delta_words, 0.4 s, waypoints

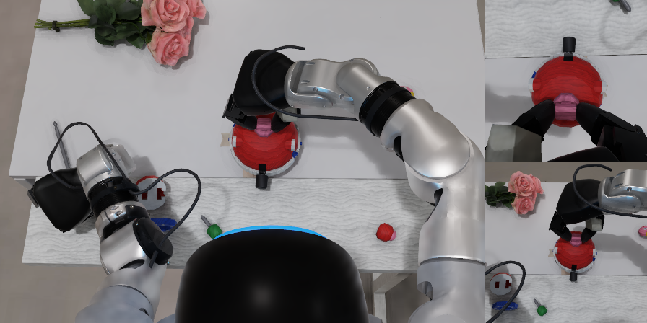R -13 728 333, 2 100 -8, -100 2 6, 18, tips -8 64 126, -12 91 123, -48 36 55. L -330 832 281, -22 83 50, -92 0 -40, 37, tips 20 61 125, 19 105 130, 51 47 52. Camera 845, -6 93 35, 100 6 0

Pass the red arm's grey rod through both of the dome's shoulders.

R right 0 tipaway 0 close 18t500500500i500500500 L up 1 tipaway 0 close 37t498507499i498493499
